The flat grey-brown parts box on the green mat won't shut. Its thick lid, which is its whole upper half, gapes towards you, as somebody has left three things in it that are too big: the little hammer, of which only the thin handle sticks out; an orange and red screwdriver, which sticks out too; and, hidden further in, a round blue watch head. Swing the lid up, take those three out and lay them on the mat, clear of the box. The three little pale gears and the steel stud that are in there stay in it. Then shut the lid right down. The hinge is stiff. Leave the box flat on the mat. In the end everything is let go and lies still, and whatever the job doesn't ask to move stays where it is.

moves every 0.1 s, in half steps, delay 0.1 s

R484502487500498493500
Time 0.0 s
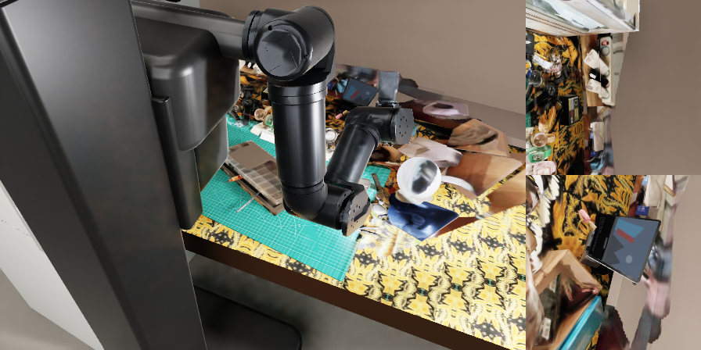C543 R578679494508559580599501489107e523643381 L435649500553529580584499445107e365603386

R467504472500494486500
R430512443498488475487e478476399
R407518423498484465487e475458367
R390526408496480462481
R387530405494482463488
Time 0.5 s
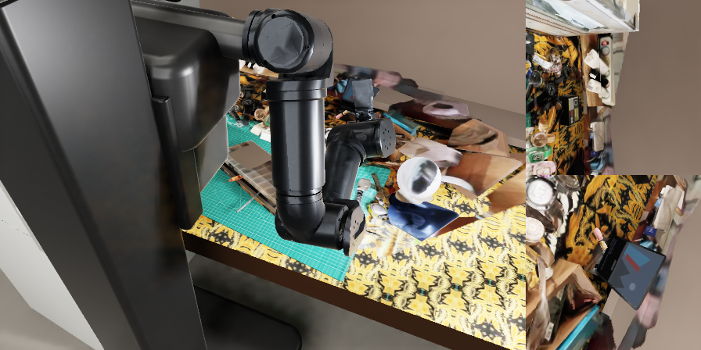C543 R566679485516555582597478496095e519638365 L435649500553529580584499445107e365603386

R386528406494482466484e484424383
R386526406494482466489e499416395
R386524406494480463484
R385524409495480465489
R387526408494480466484
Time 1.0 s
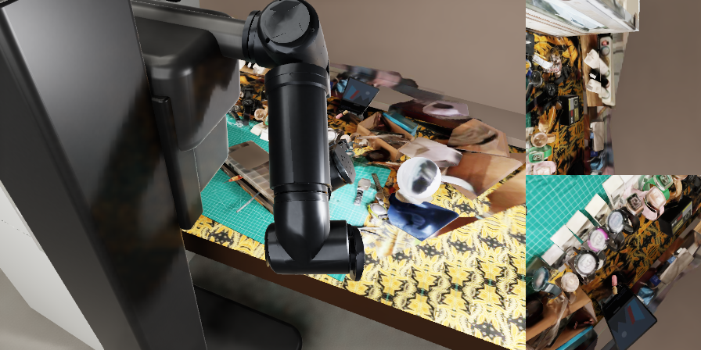C543 R538682462524548584580441511070e514620339 L435649500553529580584499445107e365603386

R387528408494482466489
R388532409495482465486
R387536412494482463491
R398548421495482465490
R406558429496484466494
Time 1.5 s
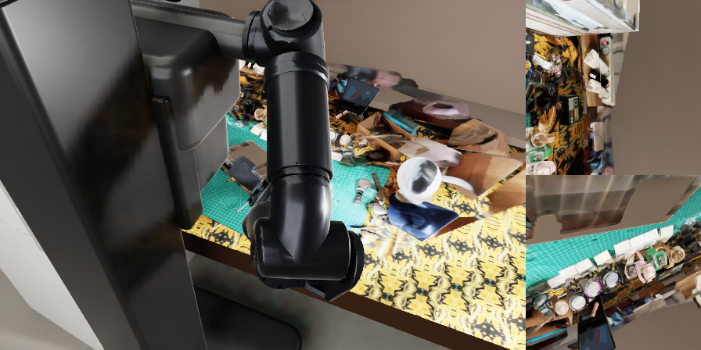C543 R515688443527541587553418522053e509610332 L435649500553529580584499445107e365603386

R431562448495488472500
R447560468495490479500e489530519
R471540486500494486500e503528519
R481524493502494492500
R493510500
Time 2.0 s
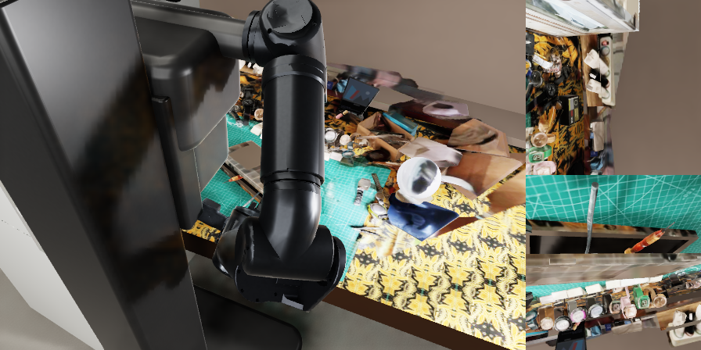C543 R501700433527537589534410527049e505613334 L435649500553529580584499445107e365603386

R498504501
hold
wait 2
R513510515
R526518531
R532514541
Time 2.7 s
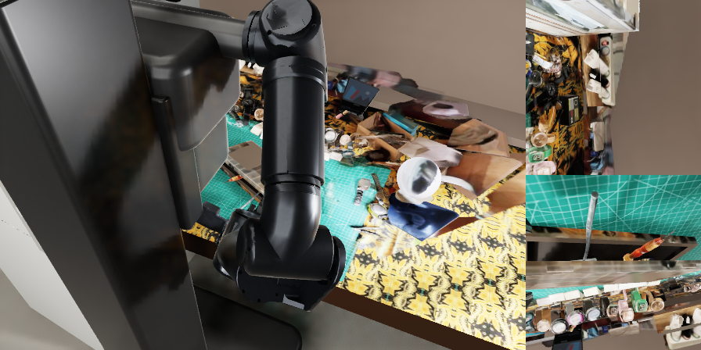C543 R502702435526537589532410528049e506615335 L435649500553529580584499445107e365603386

R529508543500498500500
R524504542e525524519
R523498545e525524519
R512484533502500499483
R507472517502500499483
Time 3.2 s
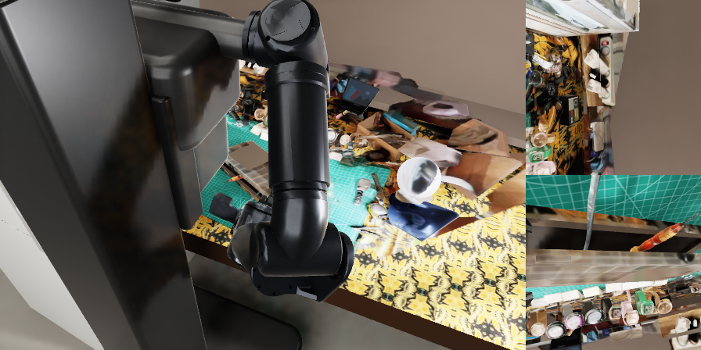C543 R508704444526537589532410528047e509620339 L435649500553529580584499445107e365603386

R502468506500500500472
R502468506500500500480
R503472508496500505478
R504476507492498513487
R514470510483500521493
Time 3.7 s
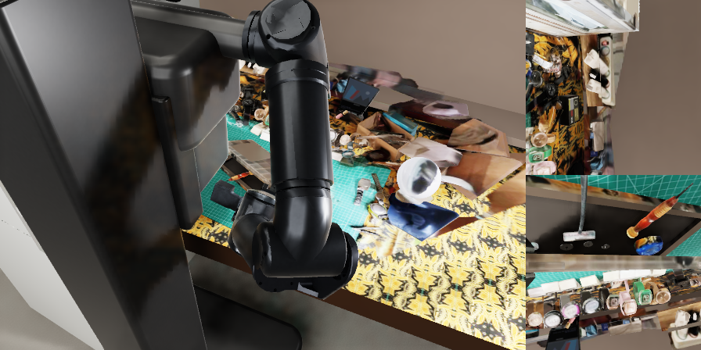C543 R509697447525540588534411530014e511618337 L435649500553529580584499445107e365603386

R518468512476500526494
R522466514476500528494
R525468515476500528490
R526470516476500528490
R527472518476500528490
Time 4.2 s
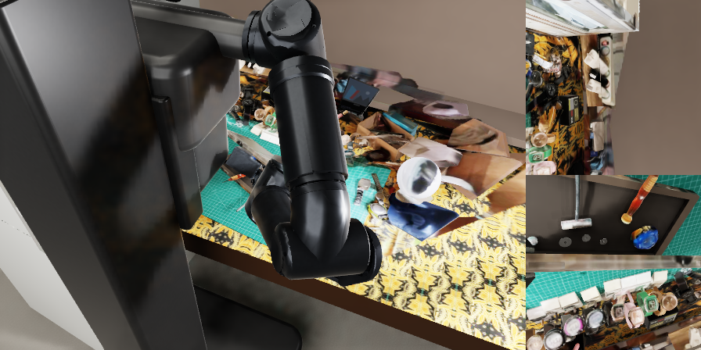C543 R513689451513561578553430547014e518615335 L435649500553529580584499445107e365603386

R529476521476500528490
R530478523475500527490
R531482525476500526490
R534484525477502527490
R534488525478502525490
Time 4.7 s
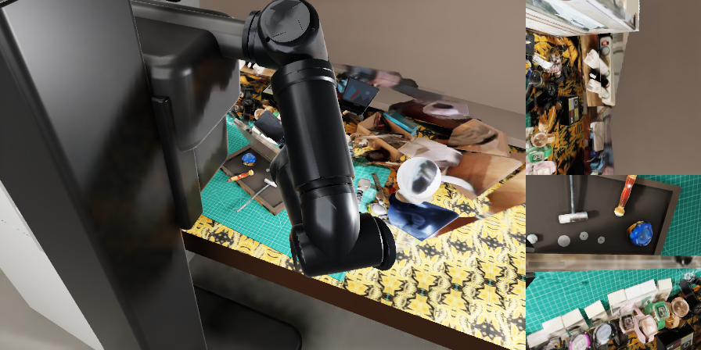C543 R520684456494578562568457560014e524620341 L435649500553529580584499445107e365603386

R530492523480500521490e538536549
R525494519485500517490
R517498510491500508490
R514500507493502507490
R513500508491502508490
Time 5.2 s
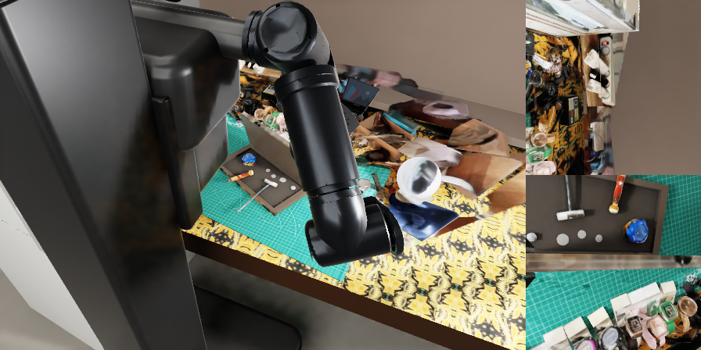C543 R524682460482584551573477564014e531627350 L435649500553529580584499445107e365603386

R514500510491500508490
R514502510491500508490
R514502510491500508490
R513502508491500508490
R509502503494500506490
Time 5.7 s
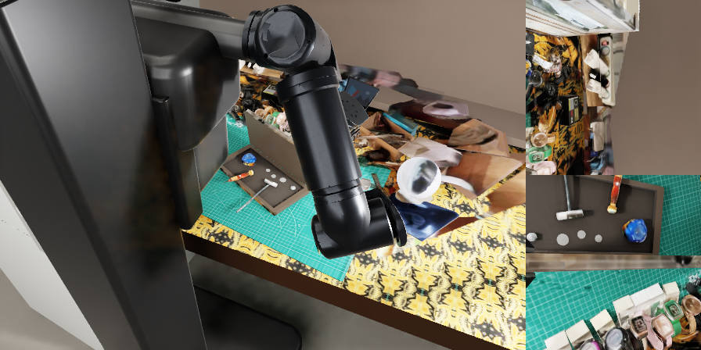C543 R527682462475586545574487566014e534630356 L435649500553529580584499445107e365603386

R506502501
hold
hold
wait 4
R501502497499500498519
R501502497499500498519
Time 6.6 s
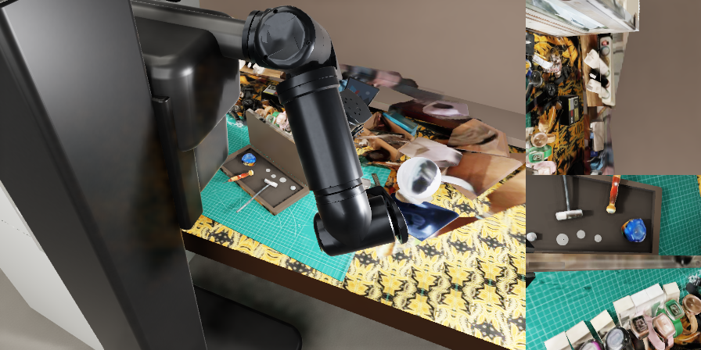C543 R528682463473586544574490566015e535631358 L435649500553529580584499445107e365603386

R502502499500500500515
R500500500500500500505
hold
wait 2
R504478492
R510458483
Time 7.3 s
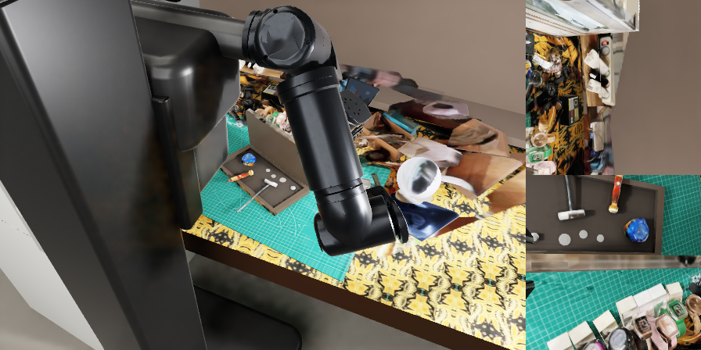C543 R528681462474586543575490566031e534631357 L435649500553529580584499445107e365603386

R498458465498514504500
R481468450496528508500
R454496447493540514500
R438520448491546516500
R429532452491548518500
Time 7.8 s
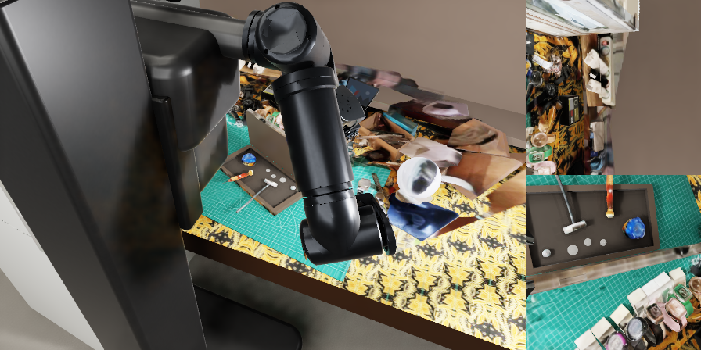C543 R525675453480587546588495548031e525629351 L435649500553529580584499445107e365603386

R429532456489548519500
R433536466489550519500
R434540474491550518500
R437546482491550518500
R438550487489550519500
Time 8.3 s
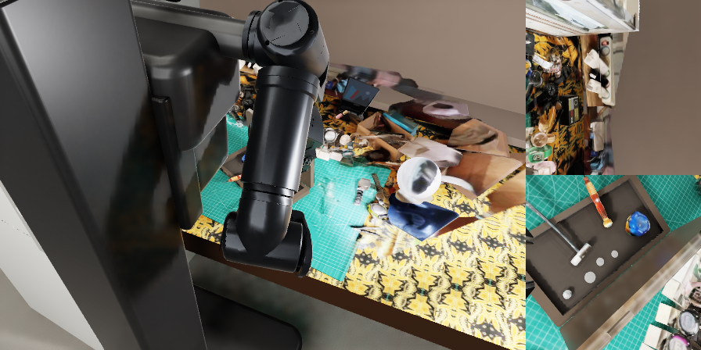C543 R511684445489588546599510505031e496627348 L435649500553529580584499445107e365603386

R441550492489550519500
R453550491488550515500
R457552490487552513500
R453558488486558515500
R458554485486554515500e505490487
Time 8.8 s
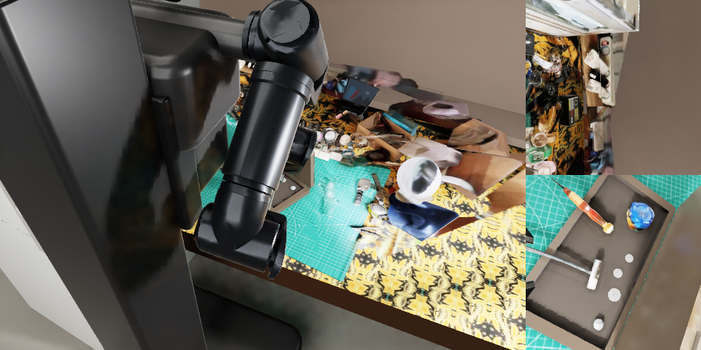C543 R498694446493589545593522469031e488625349 L435649500553529580584499445107e365603386

R463550481486546515500
R479534483491524508500
R485514496498512504500
R493506497e514500493
R496502498e515502494
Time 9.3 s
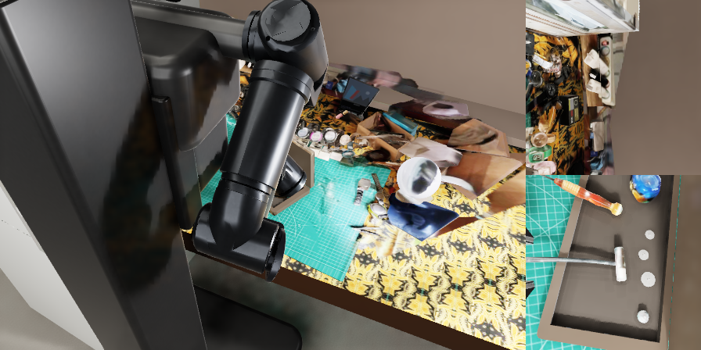C543 R491702444498592540579526444031e488623347 L435649500553529580584499445107e365603386

hold
hold
hold
R496522512
R493544522
R493546522e532530522
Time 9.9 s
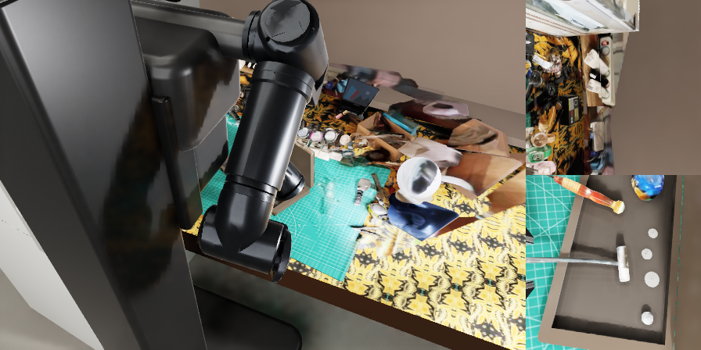C543 R491705444498592539579526444031e490625347 L435649500553529580584499445107e365603386

R496534519e542526515
R502524511
R501514509
R501506504500500500468e524508503
R499502503500500500468e522506500
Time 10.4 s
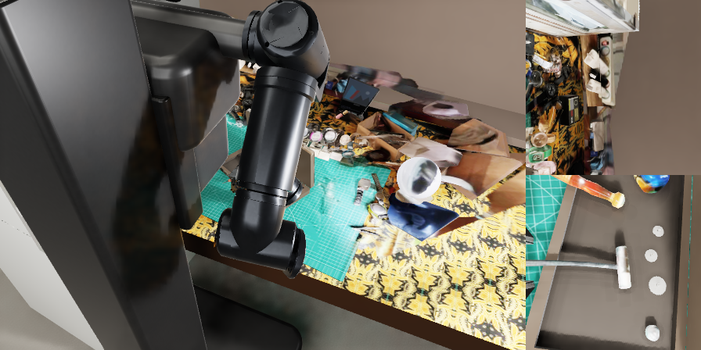C543 R490712448498592539578526444026e495629351 L435649500553529580584499445107e365603386

R502502499500498500479
hold
hold
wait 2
R501480502
R500460500
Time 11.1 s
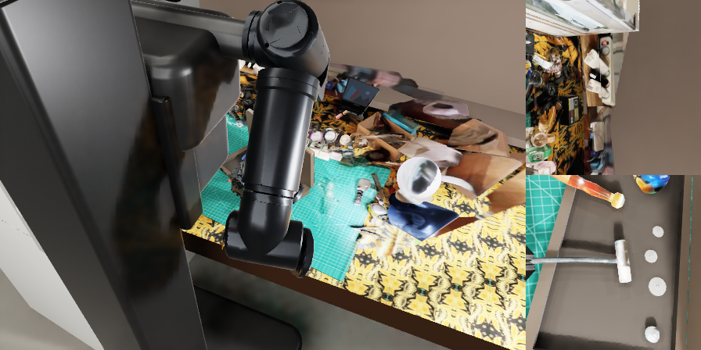C543 R490712448497592539579526444002e498630350 L435649500553529580584499445107e365603386

R501450502
R500450500e533496488
R500470500e535500491
R503490501
hold
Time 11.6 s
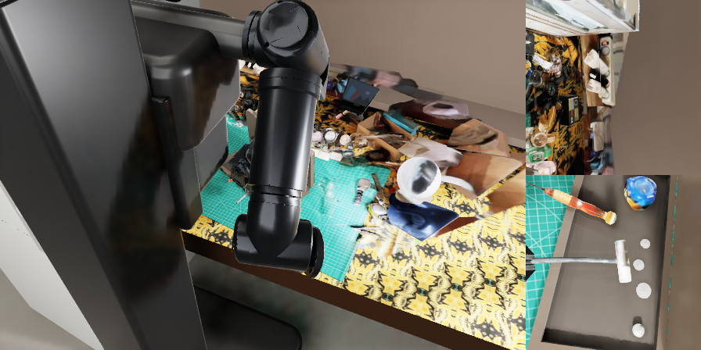C543 R490702448497592539579526444002e502628348 L435649500553529580584499445107e365603386

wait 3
R517498489500506500498
R533498478500512500498
R566500451499524498498e531460453
R587500432499534498498e536444439
R598504419496534498498
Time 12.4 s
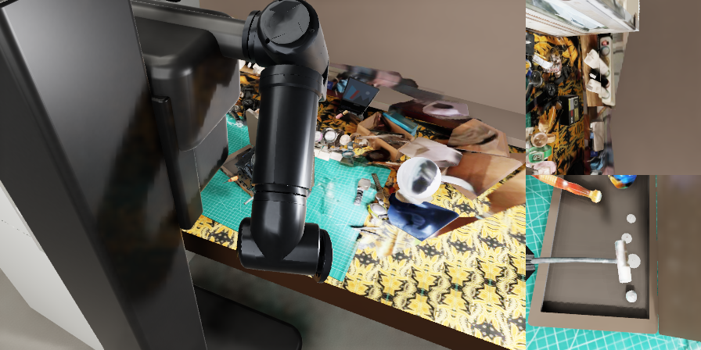C543 R499701443502591541571527435002e504624343 L435649500553529580584499445107e365603386

R593506420496534501498
R571528440497524499498
R544550458497516499498e518488490
R517552479497508499498e524506503
R504544492
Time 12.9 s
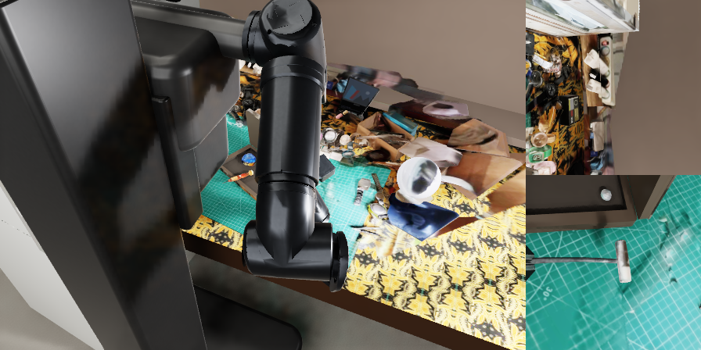C543 R516707429511592538555526420002e507615335 L435649500553529580584499445107e365603386

R498528501
R500518500
R499510503e518504502
R498508501e523502502
R500504500500498500520
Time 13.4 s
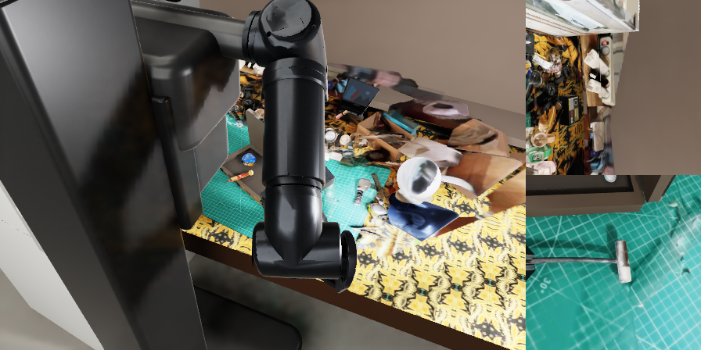C543 R517713429512592538555526420002e510617336 L435649500553529580584499445107e365603386

R499502498500500500520
R500500500500500500516
R500500500500500500505
hold
hold
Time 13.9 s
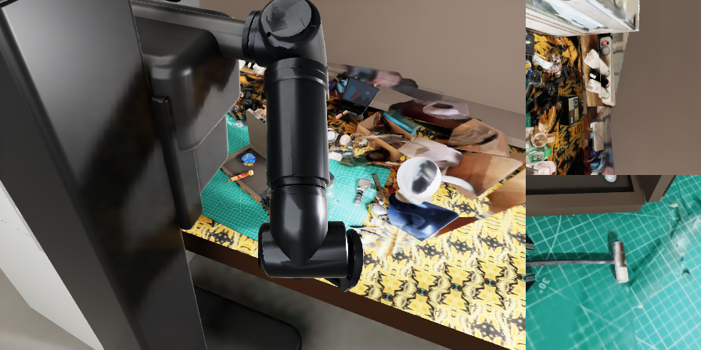C543 R517713429512592538555526421020e512617336 L435649500553529580584499445107e365603386

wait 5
R499480498
R499458498
R477444520495498503500
R452440540492496506500
R425458575491496508505
R411482589488496511505
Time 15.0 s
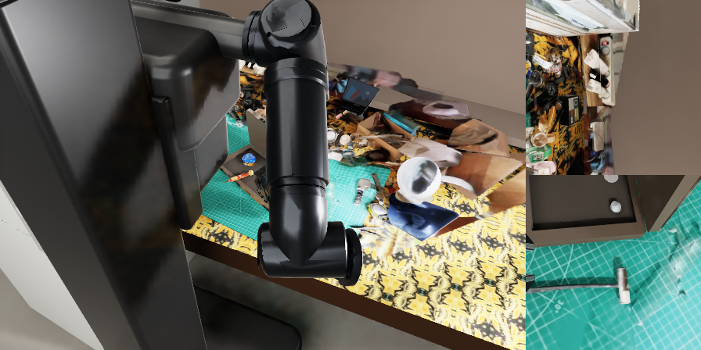C543 R508702434508595530556521420022e510621341 L435649500553529580584499445107e365603386

R405492603489496512506e478590599
R408492603490494510500e486582608
R414494597490494510505
R413492593490494510500
R429494577491496508500e483542593
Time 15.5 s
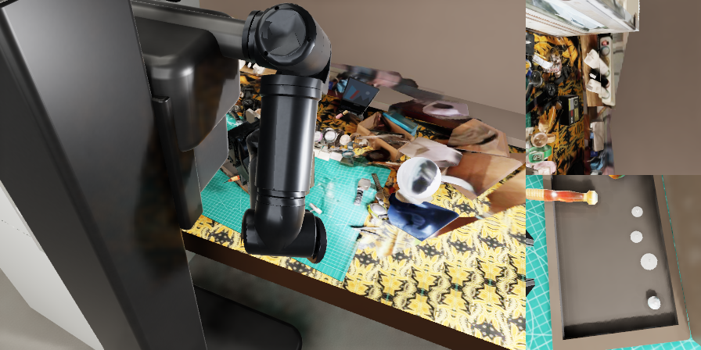C543 R488702453499598518557515419028e504637360 L435649500553529580584499445107e365603386

R440494565494496509500e502532578
R466498542
R479496529498498501500
R491498511e517508518
R496498505e521506510
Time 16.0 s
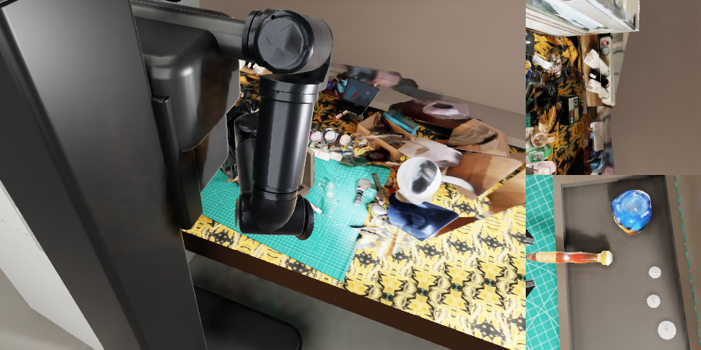C543 R477701464494599513558514420029e501643375 L435649500553529580584499445107e365603386

R503502501
hold
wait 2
R497524507
R495548511
R496548508
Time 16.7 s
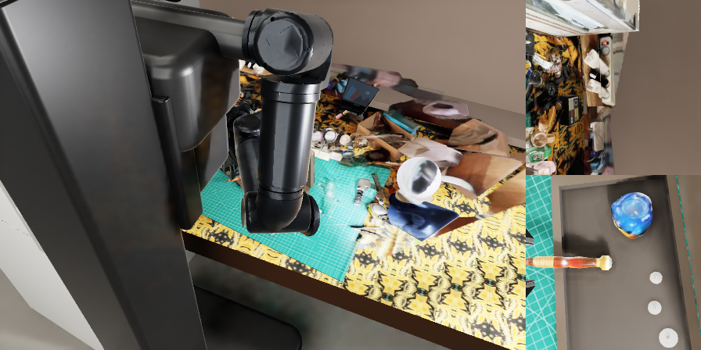C543 R476704465494599513559514420029e504643377 L435649500553529580584499445107e365603386

R497538507e538508520
R499524506e547506519
R505516504
R502506503502500499470
R500502500500500500470e509500503
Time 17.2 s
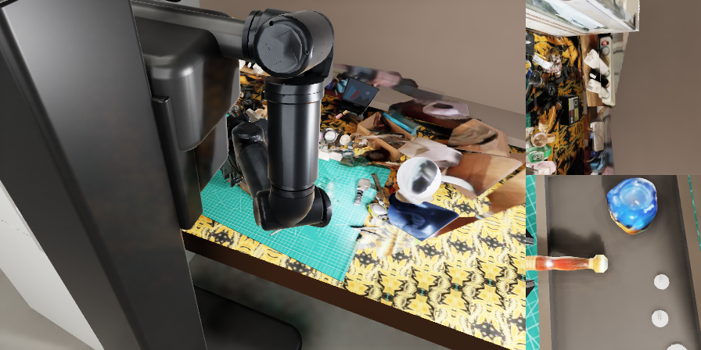C543 R476711466494599513558514420024e509645380 L435649500553529580584499445107e365603386

R500500500500500500481e509500503
R501500502500500500494
R500500500500500500494
R500500500500500500494
R500480500
R500460500
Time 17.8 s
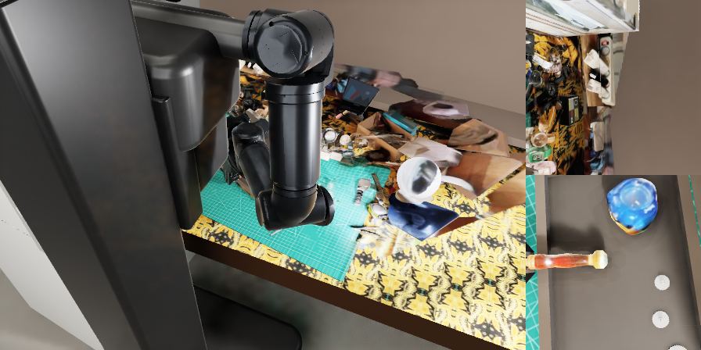C543 R476711466494599513558514420006e511645381 L435649500553529580584499445107e365603386

R498450501
R499450498e527500504
R500470500e528500505
R502490503
hold
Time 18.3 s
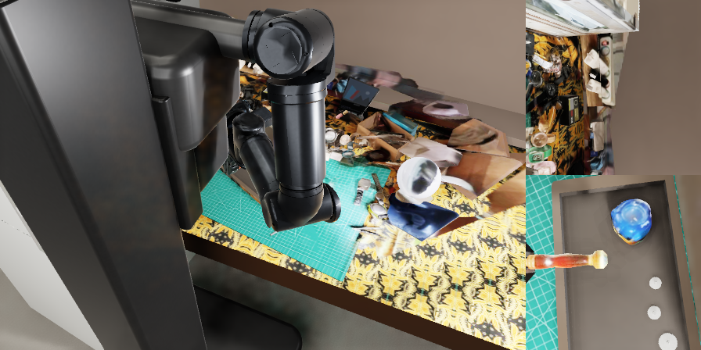C543 R476701466494599513558514420006e514644380 L435649500553529580584499445107e365603386

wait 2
R518500483501500497494
R534500468499500496494
R562504434497500492494
R582504411498502489494
R595506397497502488494
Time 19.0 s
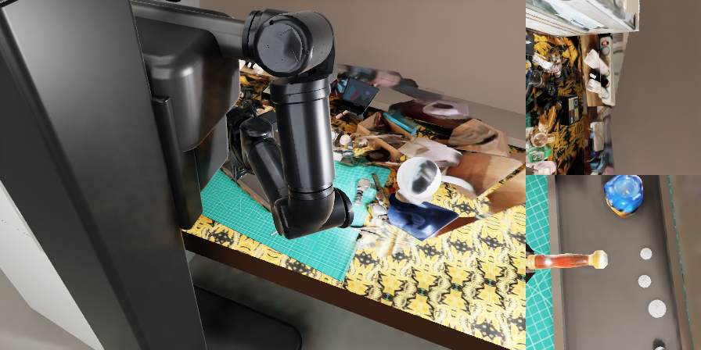C543 R484701458498599513559512420006e520641373 L435649500553529580584499445107e365603386

R595504394497500488494
R597504393497500488494
R595504390495500489494
R595506390495500489494
R595504390494500487494
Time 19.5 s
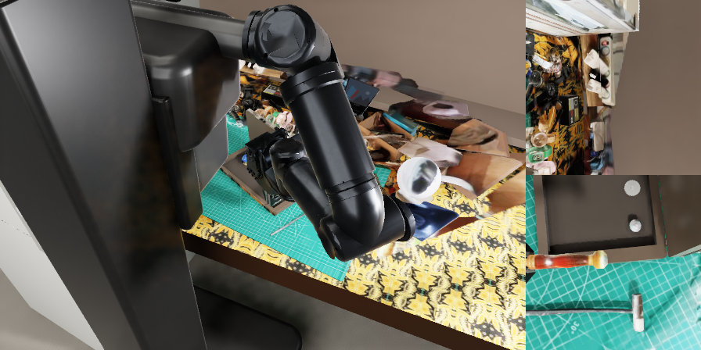C543 R508702434508599513559506419006e537626353 L435649500553529580584499445107e365603386

R576524410495500489494e536426449
R554544430497500492494e512454468
R527554458
R511552481
R501534497
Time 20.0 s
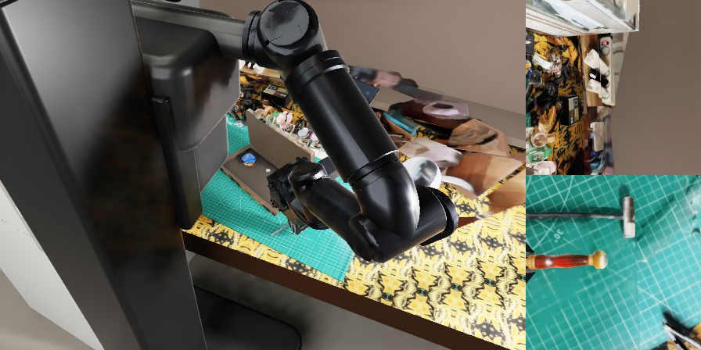C543 R522710418514598511559501419006e545613344 L435649500553529580584499445107e365603386

R500520500
R498512501
R497508499
R497504499498498501521
R500502500498498501521
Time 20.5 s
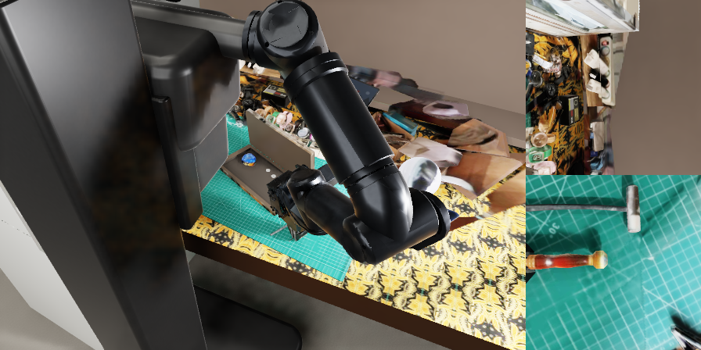C543 R522714418514598511559500419007e543616345 L435649500553529580584499445107e365603386

R500500500500500500517
R500500500500500500506
hold
hold
hold
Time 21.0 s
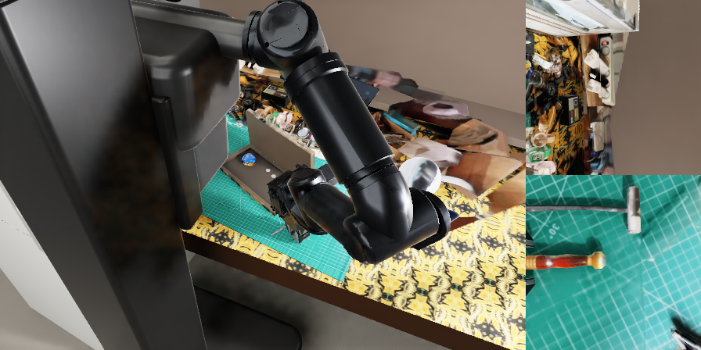C543 R522714418514598510559500419026e543616345 L435649500553529580584499445107e365603386

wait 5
R500476500
R500452500
R483440536503490498505
R463440571507480496505
R444462613513472494511
R438488634514468493509
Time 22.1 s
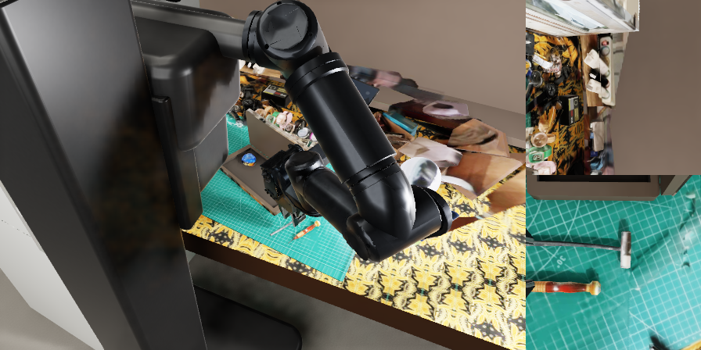C543 R517703426515598513566500425031e544618349 L435649500553529580584499445107e365603386

R433500644515466494513
R436498647515466494509e451586606
R436496645514466493512e448574612
R435496643514466493509
R438498636513468494512
